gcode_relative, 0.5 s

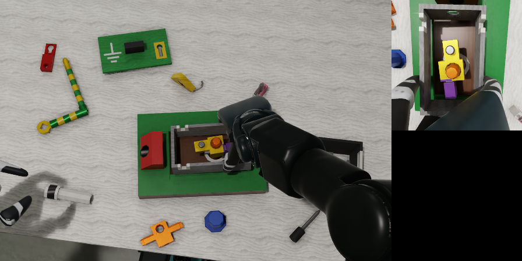R 503 -15 86, -13 17 -98, 98 19 -10, 82, tips -3 37 201, 3 132 199, -12 80 139, -35 88 135, -57 99 133. L 344 282 223, 33 -90 -30, 85 42 -33, 40, tips -16 76 182, -7 168 173, 5 111 123, 28 117 119, 51 127 115. Camera 196 -3 1006, 33 5 -94, 14 -99 0

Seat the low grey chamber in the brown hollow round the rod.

T1 G91 G1 X0.9 Y0.6 Z-3.9 A0.0 B0.0 C0.0 S37.7
T2 G91 G1 X0.0 Y0.0 Z0.0 A0.0 B0.0 C0.0 S45.4
